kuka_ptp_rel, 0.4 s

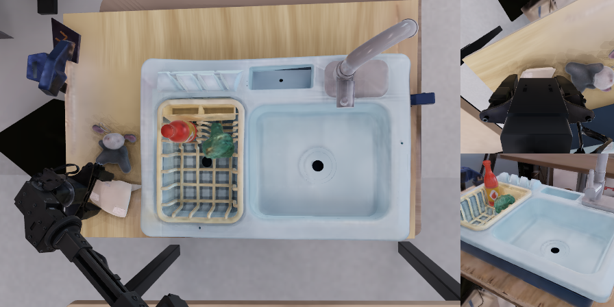R joints 49 39 -22 -4 82 -13, 276 304 -1, -8 -17 -98, 89 -45 1, 55. Camera 348 -14 739, -2 12 -99, -5 -99 -12

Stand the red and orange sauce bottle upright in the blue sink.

PTP_REL {A1 -2.09, A2 -3.31, A3 -4.50, A4 0.55, A5 7.44, A6 5.75}
GRIP(55.9)
